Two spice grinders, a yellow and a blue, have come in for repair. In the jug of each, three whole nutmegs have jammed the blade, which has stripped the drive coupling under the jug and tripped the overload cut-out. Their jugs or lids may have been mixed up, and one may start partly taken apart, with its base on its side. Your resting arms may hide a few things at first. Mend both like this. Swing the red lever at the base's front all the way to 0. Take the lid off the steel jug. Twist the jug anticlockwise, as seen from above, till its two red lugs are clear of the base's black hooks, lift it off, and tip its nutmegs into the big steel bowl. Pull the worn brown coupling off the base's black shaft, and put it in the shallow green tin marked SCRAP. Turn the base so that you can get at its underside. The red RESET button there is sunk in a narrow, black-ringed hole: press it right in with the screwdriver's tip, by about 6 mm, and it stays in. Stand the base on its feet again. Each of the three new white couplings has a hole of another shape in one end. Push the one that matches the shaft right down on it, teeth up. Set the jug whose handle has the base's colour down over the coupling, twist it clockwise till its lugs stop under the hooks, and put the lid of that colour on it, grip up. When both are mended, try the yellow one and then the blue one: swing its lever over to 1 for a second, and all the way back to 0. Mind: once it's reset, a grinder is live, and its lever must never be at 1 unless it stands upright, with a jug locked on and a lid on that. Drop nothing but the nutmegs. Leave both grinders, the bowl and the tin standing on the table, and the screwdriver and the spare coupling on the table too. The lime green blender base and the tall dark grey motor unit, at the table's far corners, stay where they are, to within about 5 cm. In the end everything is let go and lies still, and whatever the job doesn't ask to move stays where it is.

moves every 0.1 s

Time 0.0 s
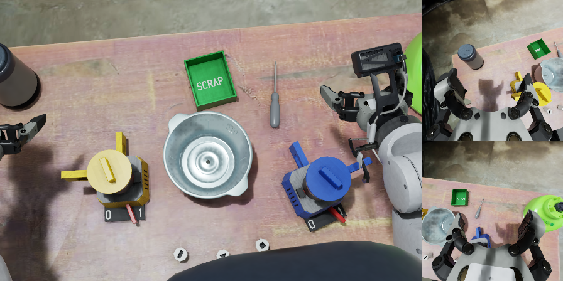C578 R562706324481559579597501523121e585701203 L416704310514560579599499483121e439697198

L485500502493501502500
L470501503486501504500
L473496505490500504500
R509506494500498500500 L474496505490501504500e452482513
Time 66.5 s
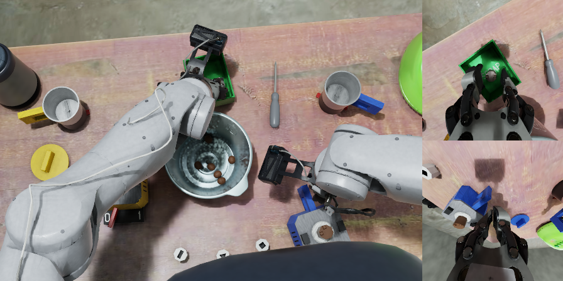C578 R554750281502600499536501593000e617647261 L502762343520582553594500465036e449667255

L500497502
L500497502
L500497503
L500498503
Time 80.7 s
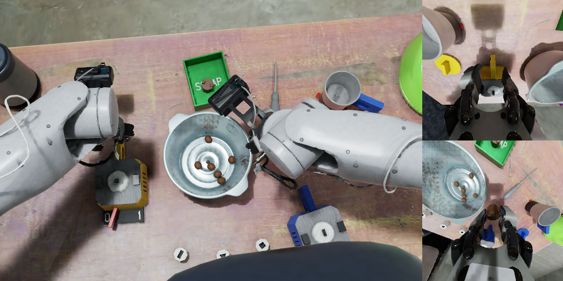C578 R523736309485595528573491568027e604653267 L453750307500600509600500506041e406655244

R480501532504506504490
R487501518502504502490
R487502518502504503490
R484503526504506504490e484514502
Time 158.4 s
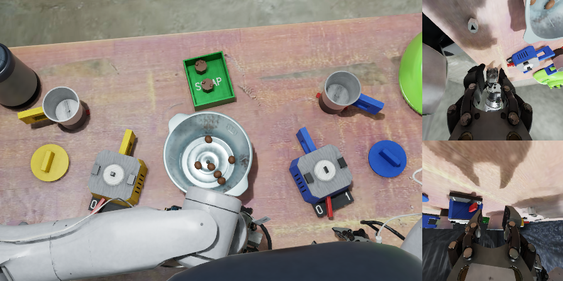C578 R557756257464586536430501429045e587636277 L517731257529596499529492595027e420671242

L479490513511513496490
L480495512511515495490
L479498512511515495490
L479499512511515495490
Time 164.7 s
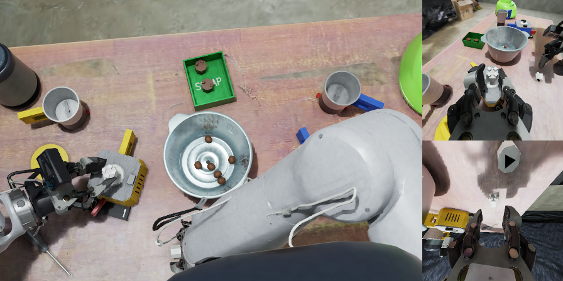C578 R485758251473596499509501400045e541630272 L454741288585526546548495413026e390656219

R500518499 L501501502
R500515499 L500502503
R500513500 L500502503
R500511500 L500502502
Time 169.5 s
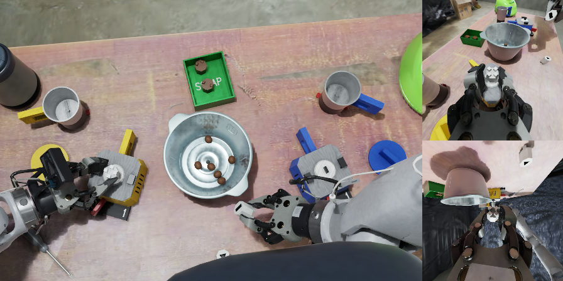C578 R516735269428567517468490406026e580618278 L454744288585527545548495412026e392659221

R532502517499508509490e511509499
R532501516498508510490e504510500
R533502514498507510490
R531503514499506509490
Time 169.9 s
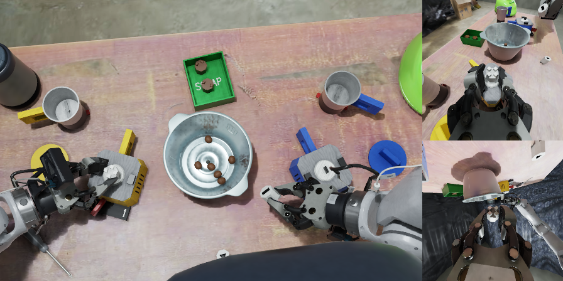C578 R529735276420555524460481410026e586623277 L454744288585527545548495412026e392659221

R532502515499507510490e508517499
R534501517499508511490e505519500
R531504513498506508490
R517503506481514511490
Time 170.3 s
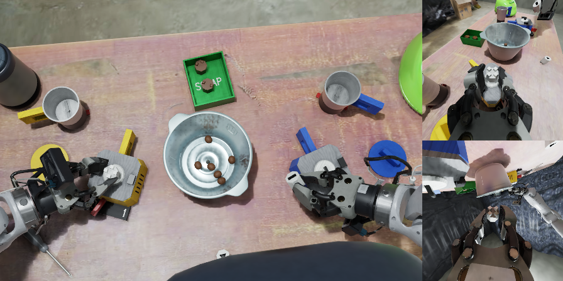C578 R540735282416545530454468418026e590629277 L454744288585527545548495412026e392659221

R507501502464521515490
R501499501459523517490e508500497
R500498502459523517490e506499498
R499498502459523517490
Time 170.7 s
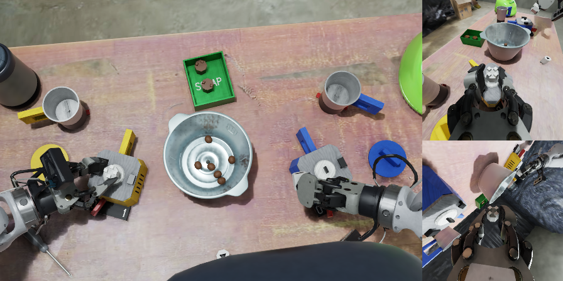C578 R542736282416545530446421471026e595630275 L454744288585527545548495412026e392659221

R499497502459524517490
R499499500458522517490e547498479
R499494503455526520490e559501469
R498491506450531524490e563505461
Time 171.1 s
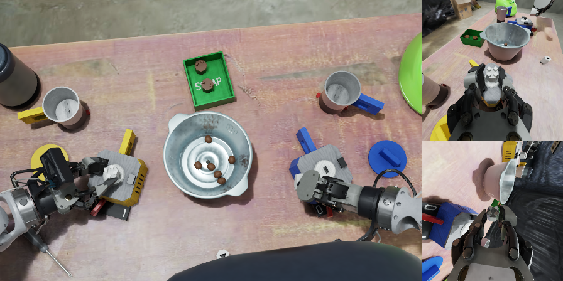C578 R542739281418550528456414525026e605630271 L454744288585527545548495412026e392659221

R497488506445534527490e564509454
R495485506441537530490e559512452
R495483507441538531490e549513455
R496483507445536530490e537512462
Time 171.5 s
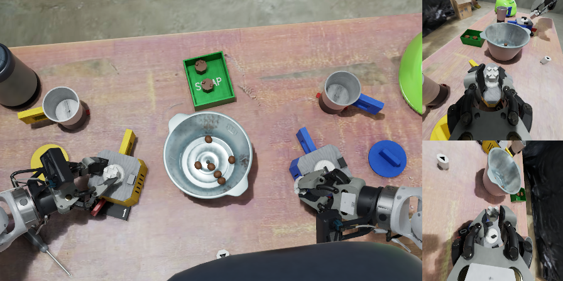C578 R541738280417549527500452588026e622633259 L454744288585527545548495412026e392659221

R498488507452532524490
R514495511474518518490
R526496515492508515490
R527503514498504508490
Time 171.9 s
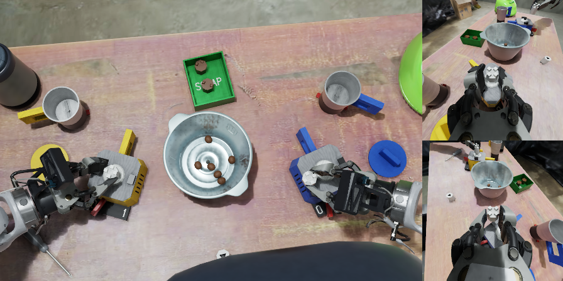C578 R545735283413539530527488595026e628637252 L454744288585527545548495412026e392659221

R522503511498503506490
R519500510498503507490e504511492
R521502511499504507490e504512492
R515502507499503505490
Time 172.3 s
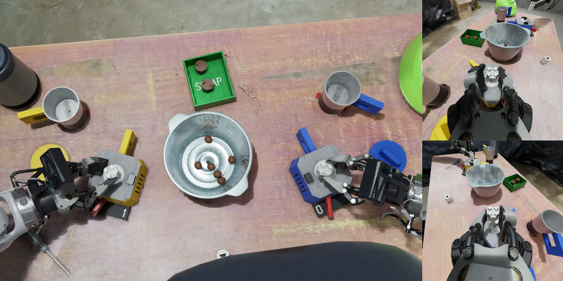C578 R553736288410531533532494594026e629641250 L454744288585527545548495412026e392659221

R511505505499502503490
R508504505500501503490 L500501500
R507505504500501503490 L500502500
R504504503 L500502500
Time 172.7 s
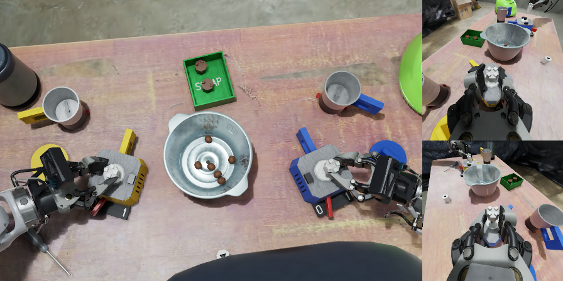C578 R557737289410527534534496594026e628644250 L454744288585527545548495412026e392659221

R501505501 L500503499499500499490
R499506501 L500503499
R499507500 L500504498
R499507501 L499504498
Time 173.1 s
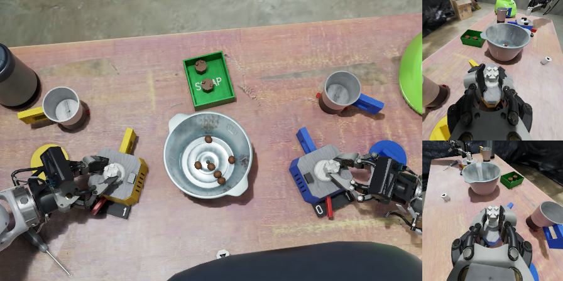C578 R557740289410527534535497594026e626646251 L454745289586526545548494412026e393659222

R499504501 L499503498
L499503498
L499503498
L499503498
L499503498
L499503498
L499503497
L500503498
L500503498
L499503498
L499503498
L500503498
L500503498
L500503498499500501521
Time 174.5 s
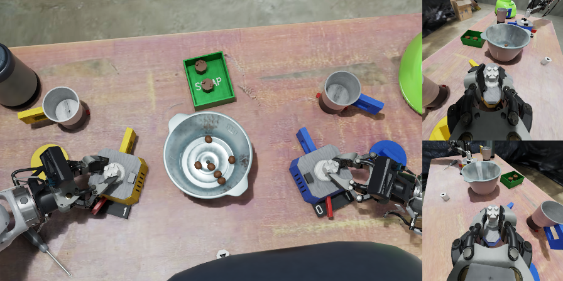C578 R557741290410527534534497594026e626647251 L454745289586525545548494412027e393660222

L499503498499500501521
L499503498499500501518
L498503498
L498503498
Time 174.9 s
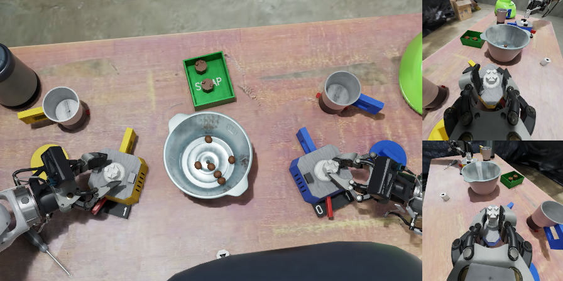C578 R557741290410527534534497594026e626647251 L454744289586525545548494412045e393659221

L498503498
L498503498
L489491495
L480480492
L484481496
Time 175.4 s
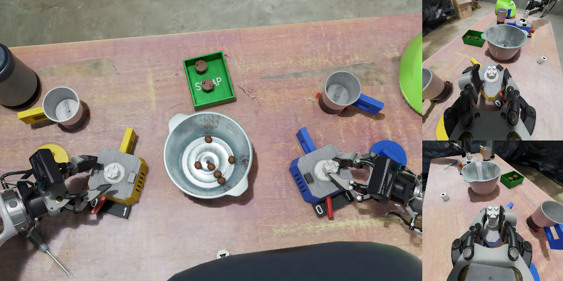C578 R557741290410527534534497594026e626647251 L450740287585527545548494413046e389655219

L489488505497499506500
L489492511493499511500
L485490521493499514500
L486493526492499515500
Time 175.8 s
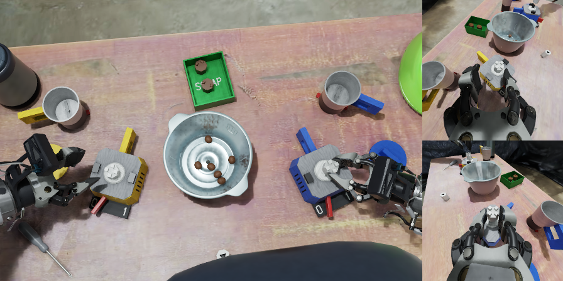C578 R557741290410527534534497594026e626647251 L444740291578546542551492414046e386648217

L488493527492498516505
L488494527492498516505
R499501500500500501490 L489494527492498516525
R498501500 L488494527492498516523
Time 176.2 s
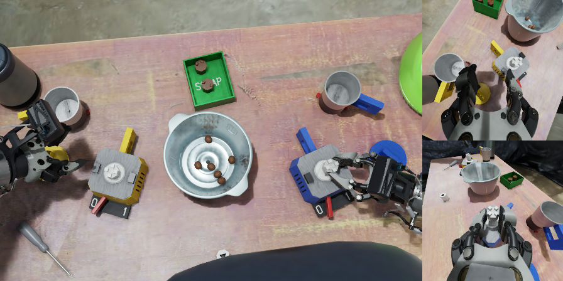C578 R557741290410526534535497594026e626648252 L437740300563569536556492417064e386643221

R499504499 L490493527492499516536
R500505499 L489494527492499516524e508500518
R500506499 L489495528492498516524e511502521
R499506499 L489496528492497516512
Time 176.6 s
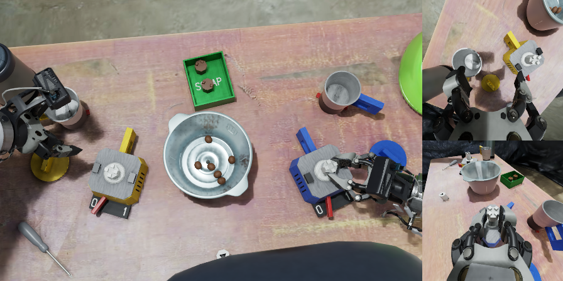C578 R557742290410526534535497594026e625649252 L430740309543587525560494420100e389642228

R499504499 L496496518496499510506
R500503499 L497495517498499508500
R500503499 L492499514495498510500
R500504499 L494497517495499510500
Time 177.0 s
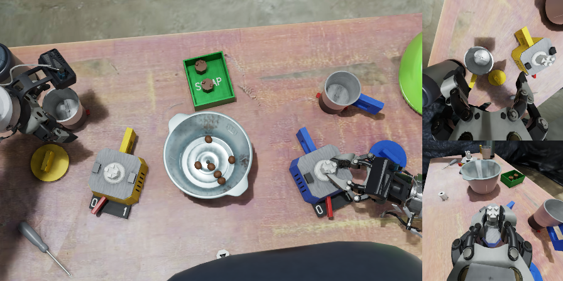C578 R556743290410526534535497594026e624650253 L427739315529594519562497422103e393642235

R500502499 L497498511498500506500
R500502500 L498499509498499505500
L495500507497499505500
R500502500 L498498509498500505500
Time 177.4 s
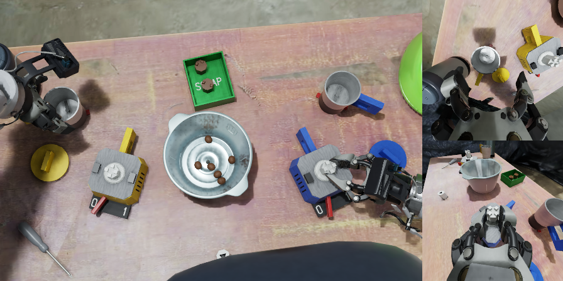C578 R556744290410526534534497594026e624651253 L425739318521596516563498423103e397642241

L497499508498500505500
R500502500 L498499507498499504500
L498499507498499504500
R500502500 L497499507498499504500
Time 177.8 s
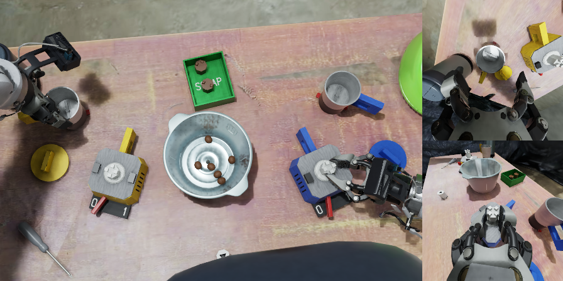C578 R556745290410526534534497594026e623651253 L423739321515598512564500423103e400642244

L499499505
L500499503
hold
hold
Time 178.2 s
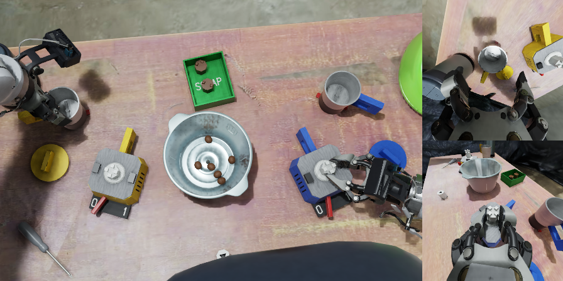C578 R556745290410526534535497594026e623651253 L423739322514598512565500424103e401642245

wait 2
R500500499499500500521
R500500499499500500521
R500500500500500500519
R501501500500501500506
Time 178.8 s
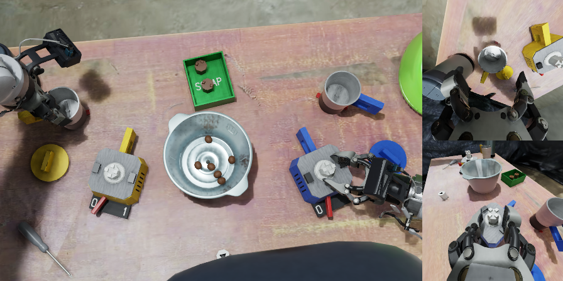C578 R556745290409526534534498594044e623651253 L423739322514598512565500424103e401642245

hold
hold
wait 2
R509489496
R518478493
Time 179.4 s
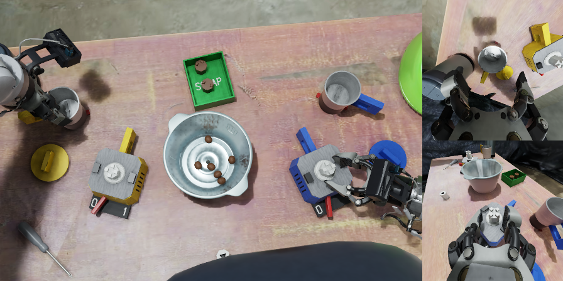C578 R558743288410526534534498594046e625649252 L423739322514598512565500424103e401642246

R522477504498504497500 L501507500
R519483515496507494500 L502515501
R515488525494509493508 L502519500
R513493531493511491508 L502520499
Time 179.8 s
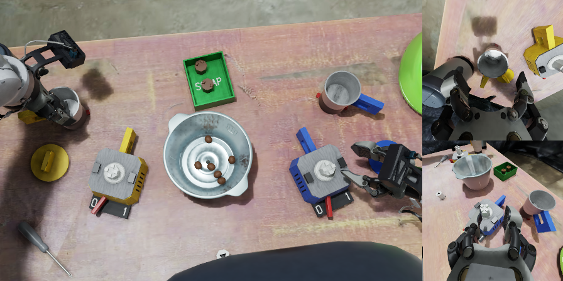C578 R565739295417539540544502590050e631640246 L424743323514598512565500424103e403644247

R512494533493512491524e510486486 L501517499
R511494532493512491520e509489487 L501515498
R512493534494513492531 L500514499
R510493534494513492521 L501513499
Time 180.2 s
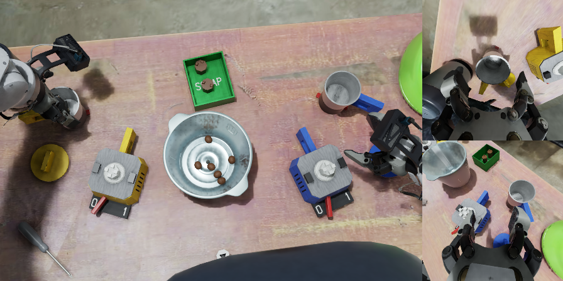C578 R570739307432555548560504580082e634635243 L425748323514598512565500424103e406647248

R505493521497507495513 L500509498
R503493518498505496517 L500508498
R506498519496507495515 L500508499
R504496521496507495510 L500509499
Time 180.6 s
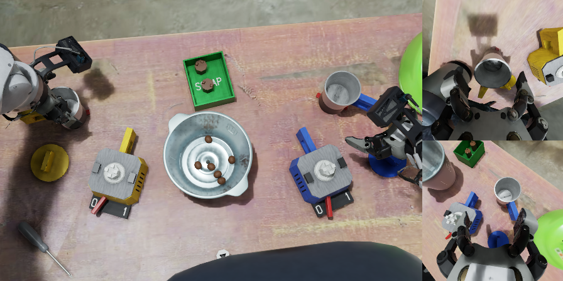C578 R573739314442564551569503573102e633633244 L425751323514598512565500424103e407648249

R499495513499503497500 L500506498
R499496511500503498500 L499505498
R502498511498504498500 L499505499
R501497512499503498500 L499506499
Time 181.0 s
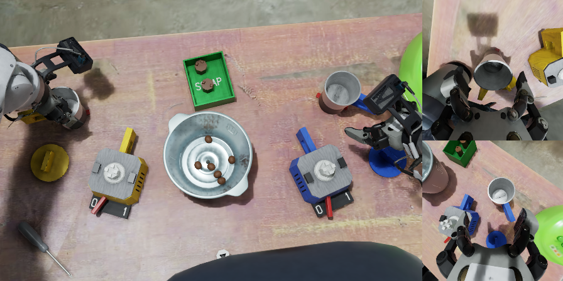C578 R574739318448568552573503569103e632632246 L425752324514598512565500424103e408649249

R501497511500503497500 L500505498
R501498510499503497500 L500505498
R499497509499502499500e500502500 L500505498
R500497510500502499500e500502500 L500505498
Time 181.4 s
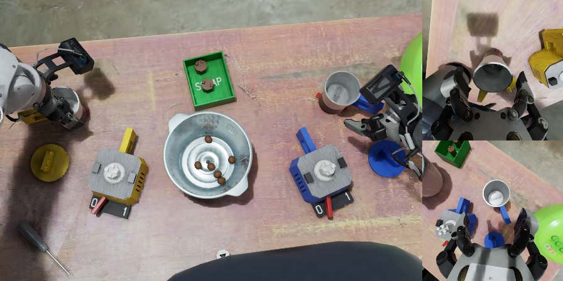C578 R574739321452570553575501566103e632632247 L425753324514598512565500424103e409650250

R503499507500503499500 L499504498
R502499504 L499503498500500501460
R499498502 L499503498500500501460
R498498502 L500502498499500500460
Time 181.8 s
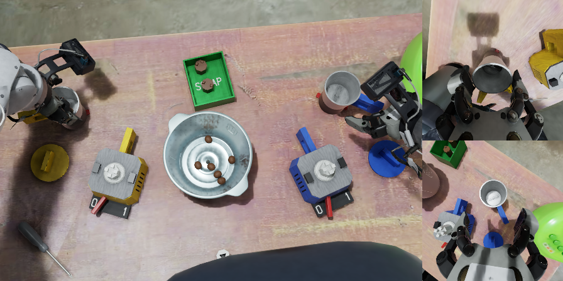C578 R575739322454571554577501564103e632632247 L426753324514598512564501424083e409650250

R499498502 L498502498499500500460
R499498502 L498502498500500500460
R499498501 L499502498500500500460
R499498501 L499502498
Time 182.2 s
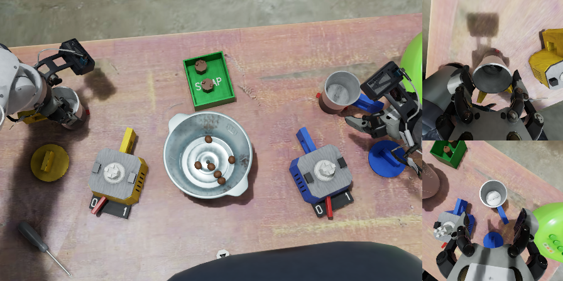C578 R575739322454571554577501564103e631633247 L426753324514598512564500423083e409650250

R499498502 L499502498
R499498502 L499502498
R499498501 L499502498
R499498501 L499502498
R499498502 L499502498
R499498502 L499502499
R499498501 L499502499
R499498501 L499502499
R499498502 L499502498
R499498502 L499502498
R499498501 L499502499
R499498501 L499502499
R493508509 L499502499
R488517516 L499502498
R489513511 L499502498
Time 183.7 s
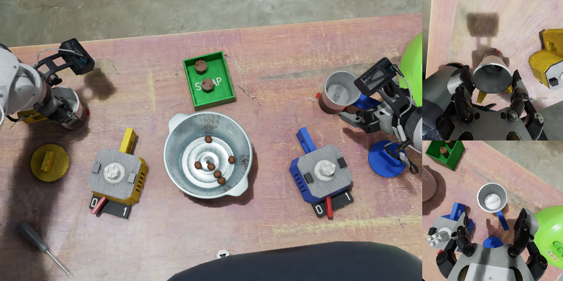C578 R573743326455571554577501564103e628635252 L425753324514598512564500423083e409650250

R490512509 L499502498
R491512511 L499502498
R492509509 L499502498
R493508506 L499502499
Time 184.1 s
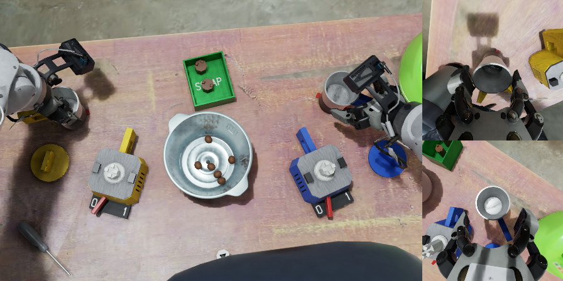C578 R570747328455571554577501564103e624637256 L425753324514598512564500423083e409650250

R494508507 L499502499
R493508507 L499502499
R495504505 L499502498
R496503504 L499502498
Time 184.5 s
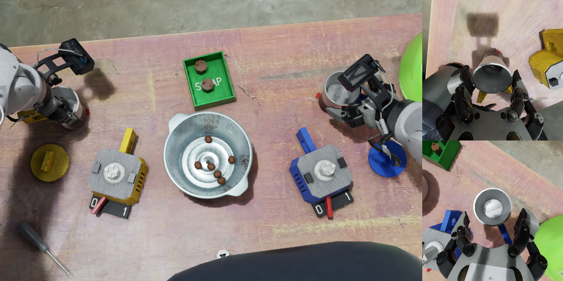C578 R569750330455571554577501564103e621640258 L425753324514598512564500423083e409650250

R496503505 L499502499
R494504505 L499502499
R494504506 L499502499
R495504506 L499502498
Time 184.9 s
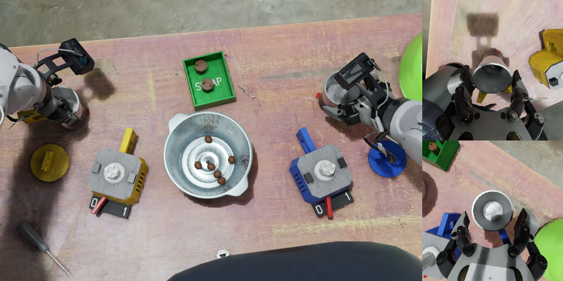C578 R567752332455571554577501564103e619641260 L425753324514598512564500423083e409650250

R496502504 L499502498
R497500502500499500460 L499502499
R498498501500499500460 L499502499
R499498502501500500460e502502497 L499502498
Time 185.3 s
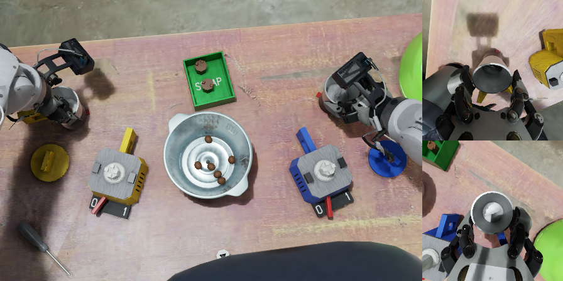C578 R567753332455572553577501564082e619642260 L425753324514598512564500423083e409650250

R499498502501500500460e503502497 L499502498
R499498501501500501460 L499502499
R500497501500500501460 L499502499
R500497501 L499502498
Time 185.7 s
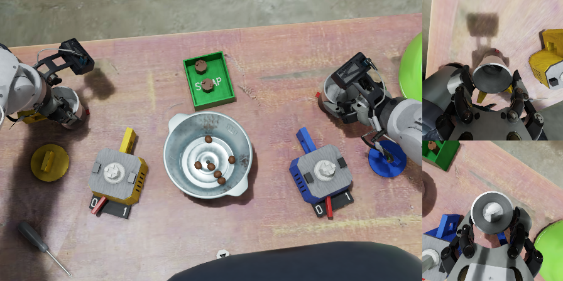C578 R567753332454571553576501564082e619643260 L425753324514598512564500423083e409650250

R500498502 L499502498
R500498502 L499502499
R500498502 L499502499
R500497502 L499502498
R500497502 L499502498
R500498502 L499502498
R500498502 L499502498
R500498502 L499502499
R500498502 L499502499
R500498502 L499502498
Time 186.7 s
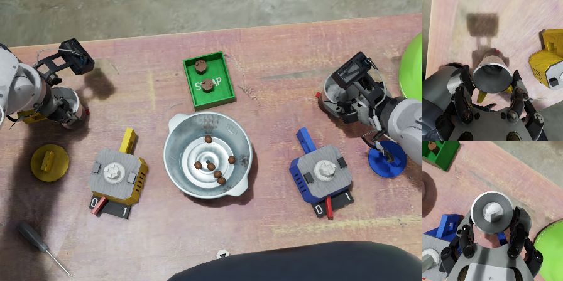C578 R567753332454571553577501564082e619643260 L426753324514598512564500423083e409650250

R500498501 L499502498
R500498501 L499502498
L499502498
L499502498
L499502499
L499502499
L499502498
L499502498
R499487500500499499490 L499502498
R499474499 L499502498
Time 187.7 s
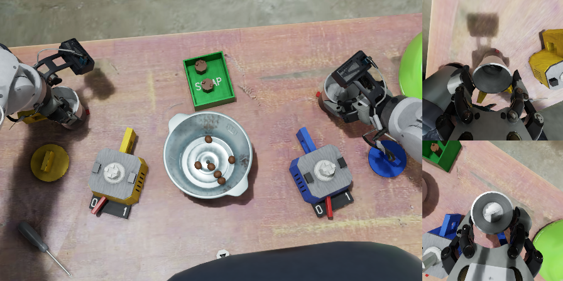C578 R566750332454572553576501565082e620641259 L426753324514598513564500423083e409650250

R500469498500492498490 L499494498
R500472495499486497490 L499486499
R502475494498484496490 L503479503
R500476494498483495490 L507473511
